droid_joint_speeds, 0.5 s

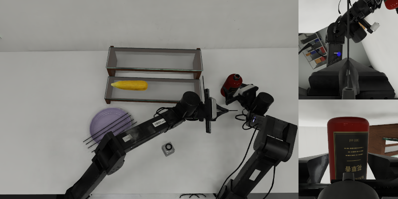R joints -24 119 60 44 -48 -13, 509 -399 66, 89 41 -19, -42 91 0, 69. L joints -55 134 114 9 29 32, 316 -297 191, 9 -98 -19, 91 0 41, 2. Camera -10 -7 906, 47 1 -88, -1 -100 -2

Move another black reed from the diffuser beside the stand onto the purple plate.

[0.00, 0.00, 0.00, 0.00, 0.00, 0.00, 0.68, -0.08, -0.11, 0.28, -0.48, -0.11, -0.03, 1.00]
